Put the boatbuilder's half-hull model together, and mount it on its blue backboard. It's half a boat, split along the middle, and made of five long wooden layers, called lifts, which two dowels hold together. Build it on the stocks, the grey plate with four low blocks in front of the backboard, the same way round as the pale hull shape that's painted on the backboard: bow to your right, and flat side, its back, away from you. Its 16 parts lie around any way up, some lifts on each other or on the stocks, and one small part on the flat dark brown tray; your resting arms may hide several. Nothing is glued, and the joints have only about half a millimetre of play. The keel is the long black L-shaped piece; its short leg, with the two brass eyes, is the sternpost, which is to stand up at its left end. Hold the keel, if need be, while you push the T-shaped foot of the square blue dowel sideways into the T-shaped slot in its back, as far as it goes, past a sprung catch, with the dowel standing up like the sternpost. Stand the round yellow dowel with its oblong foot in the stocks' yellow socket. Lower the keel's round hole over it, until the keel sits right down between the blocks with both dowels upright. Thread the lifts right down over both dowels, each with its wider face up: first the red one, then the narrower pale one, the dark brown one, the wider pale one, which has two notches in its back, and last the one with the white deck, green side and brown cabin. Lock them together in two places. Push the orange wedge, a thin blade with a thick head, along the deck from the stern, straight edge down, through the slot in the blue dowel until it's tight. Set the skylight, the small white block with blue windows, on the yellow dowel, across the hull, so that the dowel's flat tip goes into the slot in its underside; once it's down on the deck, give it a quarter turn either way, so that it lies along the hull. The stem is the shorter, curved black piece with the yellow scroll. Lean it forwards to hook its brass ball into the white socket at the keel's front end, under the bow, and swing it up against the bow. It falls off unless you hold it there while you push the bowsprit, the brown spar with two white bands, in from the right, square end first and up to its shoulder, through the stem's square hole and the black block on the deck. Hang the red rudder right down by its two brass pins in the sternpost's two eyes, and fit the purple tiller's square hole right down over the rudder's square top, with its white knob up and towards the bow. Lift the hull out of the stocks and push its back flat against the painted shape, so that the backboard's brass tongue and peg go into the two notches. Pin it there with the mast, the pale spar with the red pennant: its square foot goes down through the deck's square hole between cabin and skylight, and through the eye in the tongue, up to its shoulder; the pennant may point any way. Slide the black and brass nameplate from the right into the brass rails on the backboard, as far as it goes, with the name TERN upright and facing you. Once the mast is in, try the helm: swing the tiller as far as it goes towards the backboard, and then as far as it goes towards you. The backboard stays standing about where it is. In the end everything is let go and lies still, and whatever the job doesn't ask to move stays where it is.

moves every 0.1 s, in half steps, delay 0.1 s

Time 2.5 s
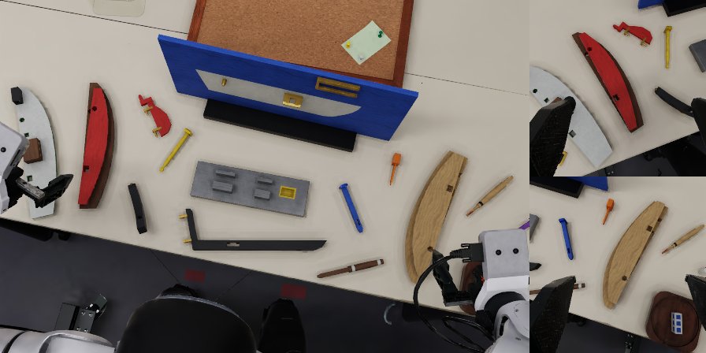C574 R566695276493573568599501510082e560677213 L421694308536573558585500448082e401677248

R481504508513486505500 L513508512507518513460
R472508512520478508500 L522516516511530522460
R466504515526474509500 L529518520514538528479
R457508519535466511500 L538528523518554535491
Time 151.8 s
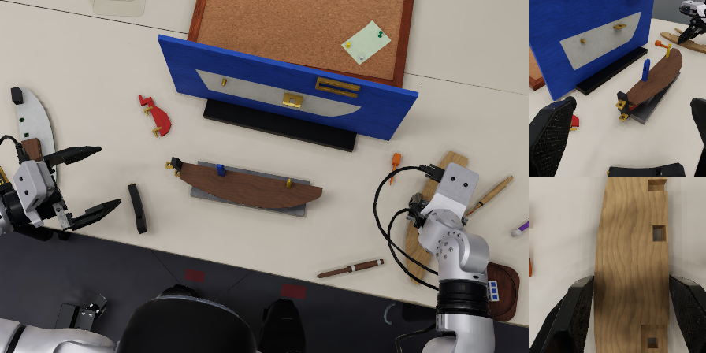C574 R569738301522586546591500458053e557685239 L443699304588520542543500410081e402659253

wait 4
R500494498
R500486498
R500466502502498498490
R502450508505498497490
R505430515509498496490
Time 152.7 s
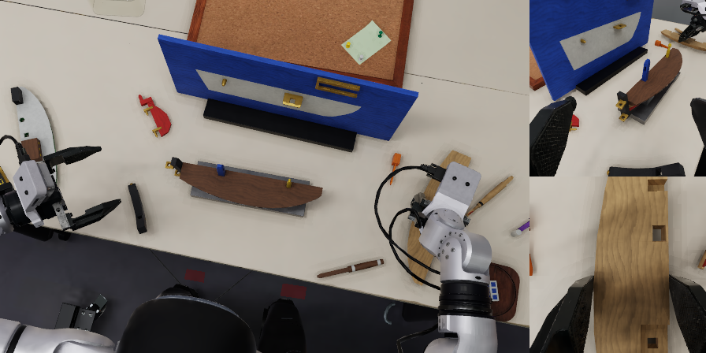C574 R570735301523585547591498458053e558684239 L443699304588520542543500410081e402659253

R508418519511498496490
R515394540522492487490e504480509
R521376561532488479490e501478516
R512358565537478472490
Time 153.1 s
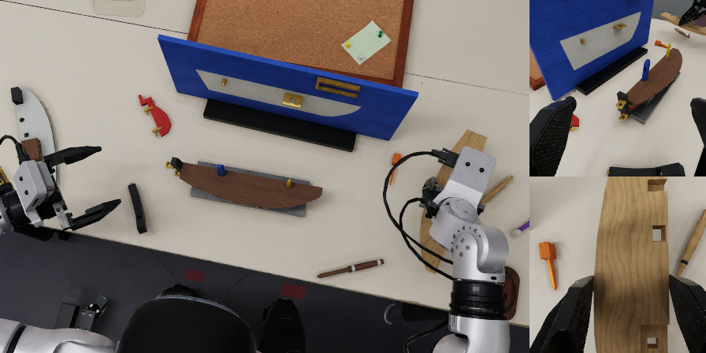C574 R572720306526579555592497460053e559679240 L443699304588520542543500410081e402659253

R496352558537470472490
R447370532526450476490
R409388513516436480490
R377428479501424484490
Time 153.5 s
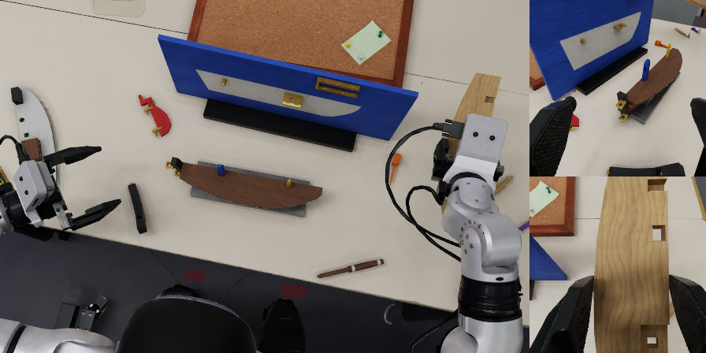C574 R568696316523562575597489480053e560672241 L443699304588520542543500410081e402659253

R358462457489418486490
R357506434475420489490
R359530424468422493490
R365554441466424495490
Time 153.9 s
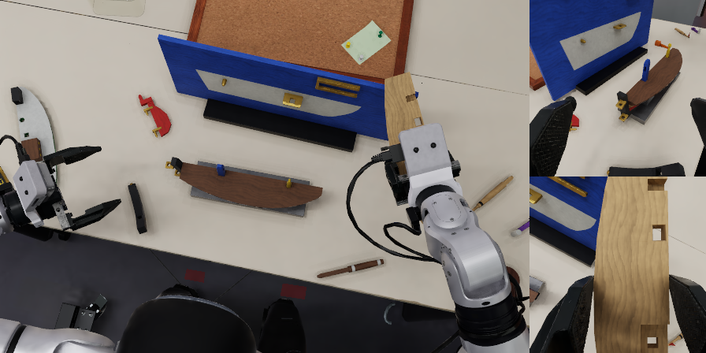C574 R545690308490567574594482529053e561666239 L443699304588520542543500410081e402659253

R367562461471422498490
R377556518485432499490
R386544559496442499490
R382536568497444495490
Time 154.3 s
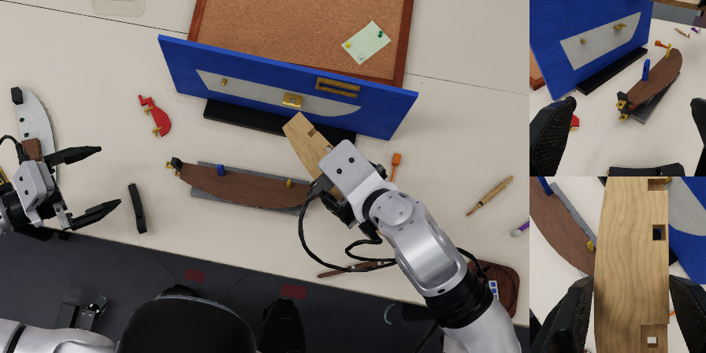C574 R519698304460575552570488571053e558668247 L443699304588520542543500410081e402659253

R384542551491444488490
R388540510483442485490
R400540482476444483490
R430530468478456482490
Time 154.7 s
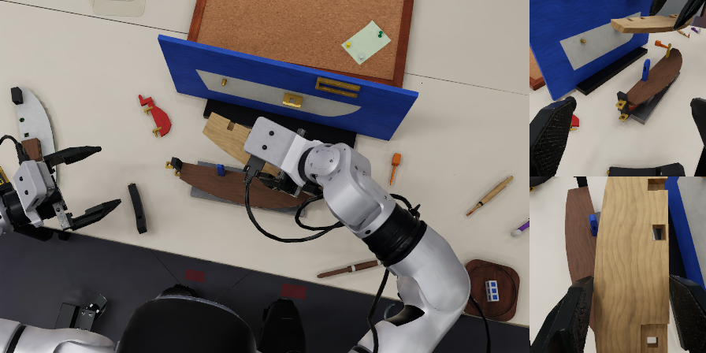C574 R497704310448580530538491592053e546668264 L443699304588520542543500410081e402659253

R448524466481466486490
R475524479488482490490
R488526490493492495490
R496516501
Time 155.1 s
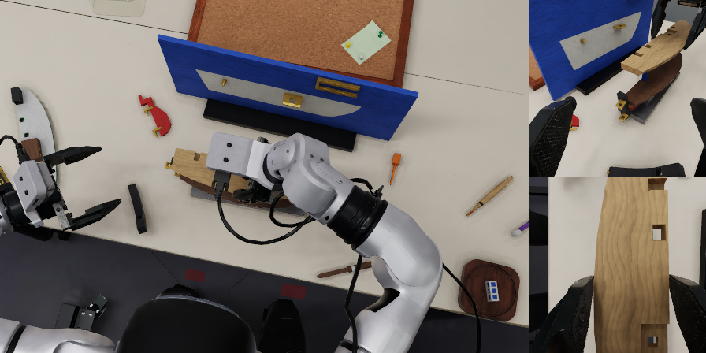C574 R488709304451586510519499598053e539666269 L443699304588520542543500410081e402659253

R498506502
R497500505
R497498505
R497498505
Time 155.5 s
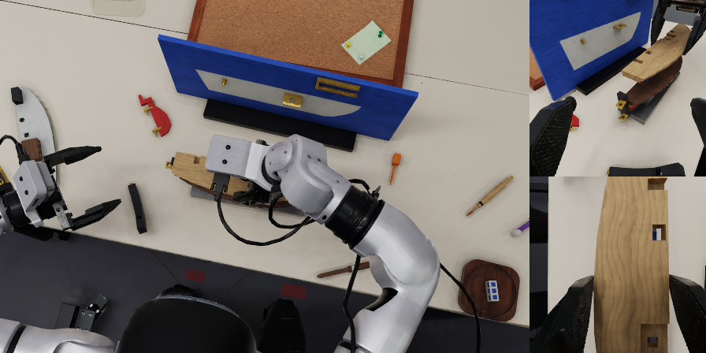C574 R488711304451587509518499598053e538667269 L443699304588520542543500410081e402659253

R498498502
hold
hold
hold
hold
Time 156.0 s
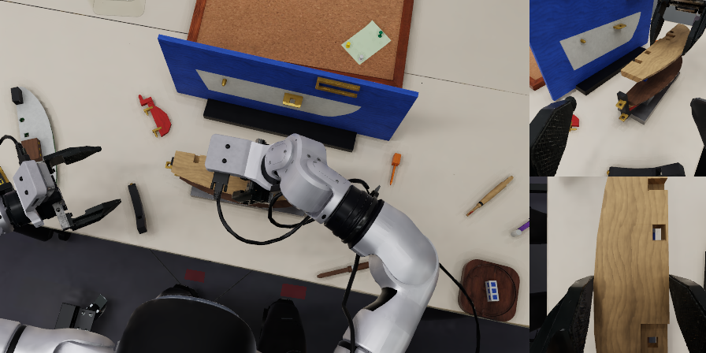C574 R488711304451587510518499598053e538667269 L443699304588520542543500410081e402659253

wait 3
R502498498
R503496495498502502490
R503500495
R499504494
R497504497
